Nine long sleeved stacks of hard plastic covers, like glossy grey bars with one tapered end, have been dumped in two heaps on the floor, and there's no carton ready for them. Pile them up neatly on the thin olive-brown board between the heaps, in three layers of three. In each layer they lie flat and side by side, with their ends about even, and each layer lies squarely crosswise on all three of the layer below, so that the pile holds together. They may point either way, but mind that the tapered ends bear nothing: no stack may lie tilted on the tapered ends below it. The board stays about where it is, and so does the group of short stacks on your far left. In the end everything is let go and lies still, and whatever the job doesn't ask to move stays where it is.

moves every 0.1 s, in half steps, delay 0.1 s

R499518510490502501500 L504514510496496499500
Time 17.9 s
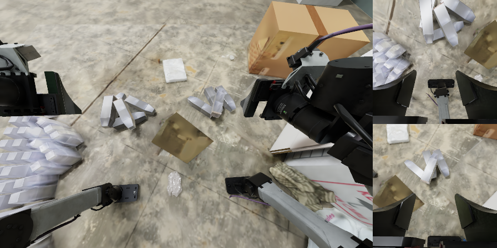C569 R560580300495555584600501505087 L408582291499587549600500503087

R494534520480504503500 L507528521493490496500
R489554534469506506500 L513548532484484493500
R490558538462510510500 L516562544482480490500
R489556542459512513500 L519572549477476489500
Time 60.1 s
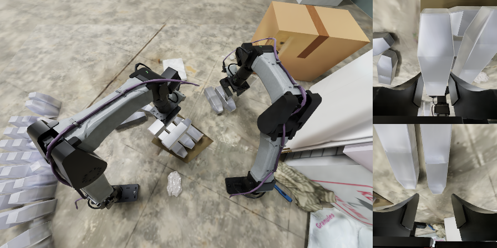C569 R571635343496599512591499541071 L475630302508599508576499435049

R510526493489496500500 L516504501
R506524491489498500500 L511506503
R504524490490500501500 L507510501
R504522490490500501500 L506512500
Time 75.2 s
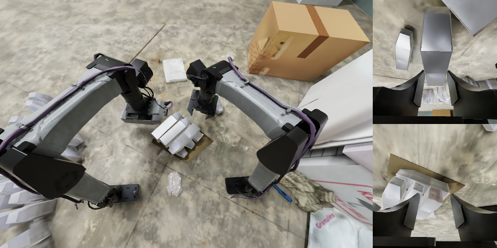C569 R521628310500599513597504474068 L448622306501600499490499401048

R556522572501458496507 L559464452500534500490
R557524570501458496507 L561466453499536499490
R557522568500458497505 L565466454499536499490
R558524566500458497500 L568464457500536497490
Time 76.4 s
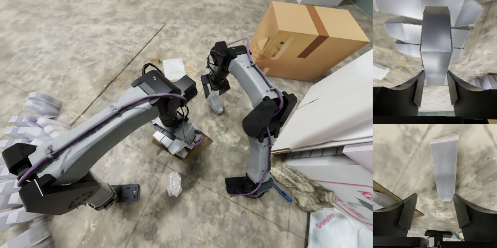C569 R543635345494598520597501523080 L479617294502600501444501417048

R525520500491486497500 L523496480496514501490
R524520501491488497500 L523498483497512500490
R521520501491490497500 L521498484497510500490
R521518501491492497500 L518496484497510500490
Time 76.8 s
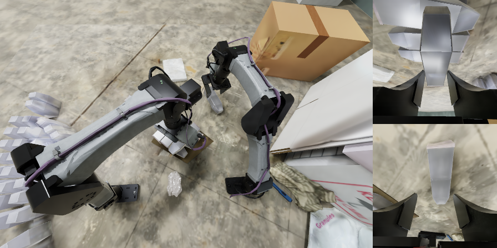C569 R545636348493598521595500530080 L482617293501600500439501421048

R523520497490492499500 L520496486499510499490
R523518497490492499500 L523498486499510499490
R521518493489494497500 L520496489499508499490
R517516489489496497500 L516494490499506499490
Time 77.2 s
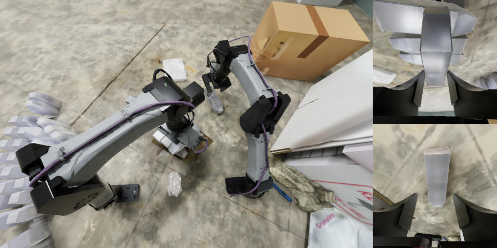C569 R547637351492597522594500534080 L484618291500600499436500423048

R513516482489498497500 L513492493
R513514479489498497500 L511488494
R511514480489500497500 L511488494
R511514480489500497500 L510490493
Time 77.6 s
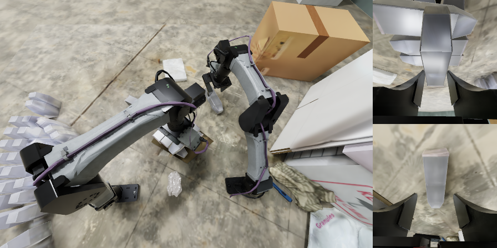C569 R547637352492597522594500535080 L485619291500600499436499423048

R511514480490500499500 L506492491
R510514484490500499500 L503496491
R507510490493500499500 L499498493
L497500494
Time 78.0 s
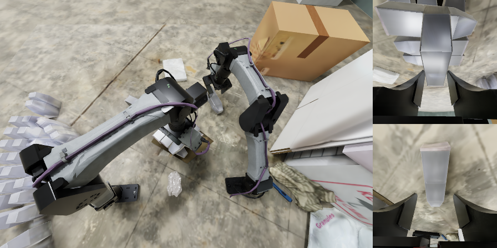C569 R548639349493598517594500535080 L486618291501600500435501424048

L499500496
R497496506 L499500496
R497496506
R497498503
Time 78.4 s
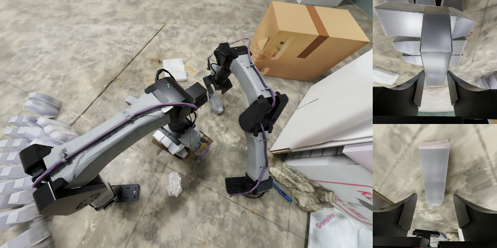C569 R549639349493598516594501535080 L486617290501600499435500424048

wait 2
L503506500504500499490
L506512500507498499490
L504518499506498500490
L501520501507498499490
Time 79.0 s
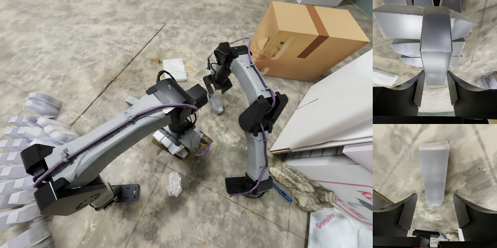C569 R549639349493598517594500535080 L486619289500600498434498425048

L501510507508496497490
L500502508508496497490
L500500508507496496504
L500500508507496496500
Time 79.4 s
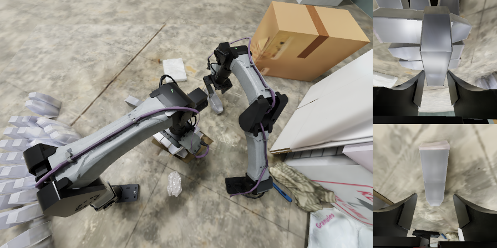C569 R549639349493598517594500535080 L486621288499600497433497425048

L500500508508496497500
L500500508508496497500
L500500508507496496500
L500500508506496497514
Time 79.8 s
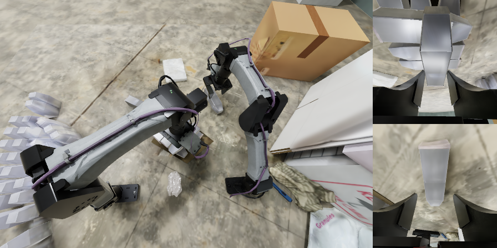C569 R549639349493599516594501535080 L486621288500600498434498425048

L500500508504498499506
L501498507
L499496504
L499496501
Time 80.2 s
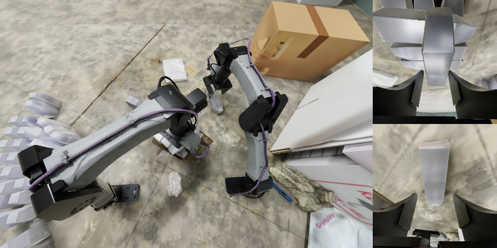C569 R549639349493599516594501535080 L486621289501600500435500424055

L499496501
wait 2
L501498501501500499500
R500498503 L500478500507500493500
R499498504503500500500 L500458500514500489500
R497504509 L497436497514494486500
R497512511504500501500 L493426496514488486500
R497520511 L496432496510474487500
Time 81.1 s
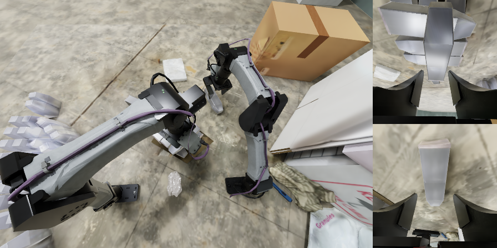C569 R549639349494599515594501535080 L486617290504600504435506424054

R497524511 L494442494504460490500
R497518514509500503500 L487450496501452490500
R496510518511500503500 L482456499500446492500
R494506520513500504500 L475474506497444494504
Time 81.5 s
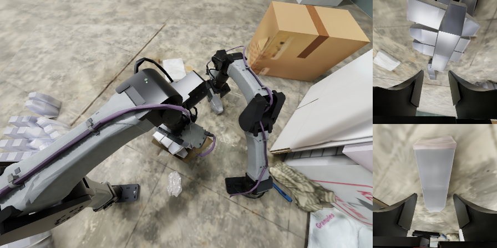C569 R549646348494599512594501535080 L487606291513598512448517416054

R494498523516500504500 L469484514497444494500
R494494520516500504500 L463506523491442497500
R496488518514500503500 L462518527490442499500
R494478520514500503494 L466528526489442500500
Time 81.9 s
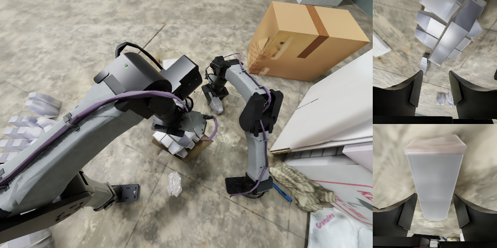C569 R549654346495599510594501535080 L483600293515597518477521405058

R496470518513500504494 L468534524487444501500
R496468516511500503477 L470534524487444501500
R497468514511500503480 L470532527489444500500
R496468513511500503468 L469532526489444500506
